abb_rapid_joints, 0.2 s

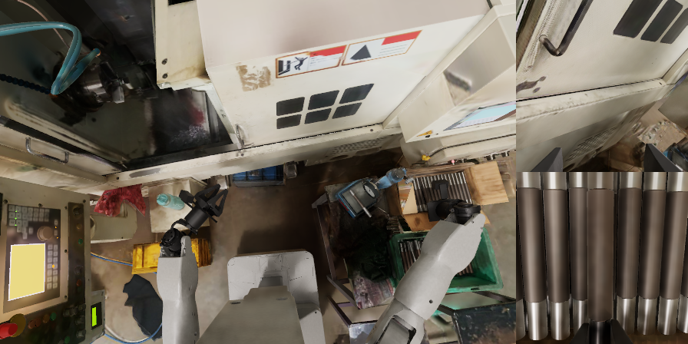R joints 9 -14 -43 93 62 -48 80, 343 -642 112, 22 -7 -97, 2 -100 8, 11. L joints -23 5 2 -120 26 32 35, 456 103 300, 71 -70 -11, -56 -65 50, 43. Torso joints -217. Base. Head -10 52. Camera 306 -71 1150, 23 6 -97, -9 -99 -8
T_ROB_R: MoveAbsJ [8.8,-14.0,-42.5,93.2,62.0,-47.7,80.4], vmax, fine, tool0;
T_ROB_R: g_MoveTo 11.1;
T_ROB_L: MoveAbsJ [-22.6,5.1,1.9,-119.9,25.8,31.6,35.0], vmax, fine, tool0;
T_ROB_L: g_MoveTo 42.7;
Set_torso [-217.3];
Set_base [0.0,0.0,0.0];
Set_head [-10.0,52.4];

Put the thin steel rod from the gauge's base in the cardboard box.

T_ROB_R: MoveAbsJ [8.6,-13.9,-41.9,93.2,61.7,-47.7,80.7], vmax, fine, tool0;
T_ROB_R: g_MoveTo 0.0;
T_ROB_L: g_MoveTo 43.8;
